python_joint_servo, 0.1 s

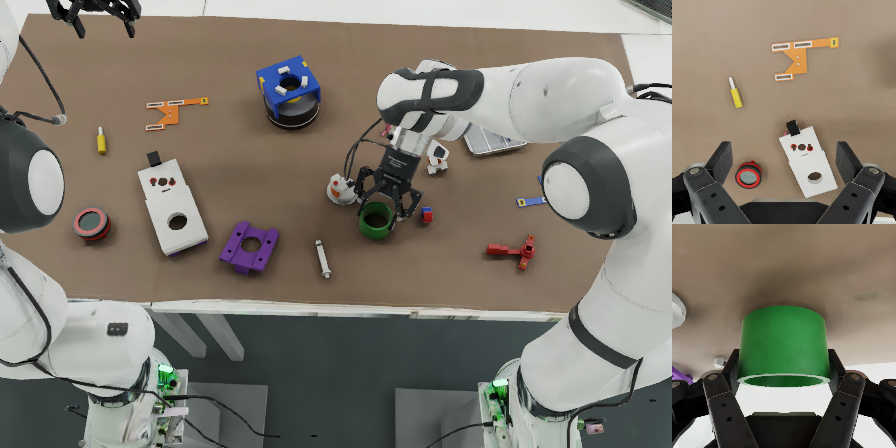R joints 15 18 11 -123 33 108 34, 325 -80 30, -64 31 -70, -44 -90 0, 70. L joints 1 0 -1 -98 0 97 -1, 554 443 306, -4 1 -100, 7 -100 -1, 88. Camera -181 9 1031, 44 0 -90, 3 -100 2
right.servo_j([0.267, 0.316, 0.199, -2.142, 0.584, 1.880, 0.599])
right.gripper.move(0.070)
left.servo_j([0.017, 0.002, -0.021, -1.716, 0.003, 1.691, -0.012])
left.gripper.move(0.088)

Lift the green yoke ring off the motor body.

right.servo_j([0.267, 0.316, 0.199, -2.142, 0.584, 1.881, 0.597])
right.gripper.move(0.036)
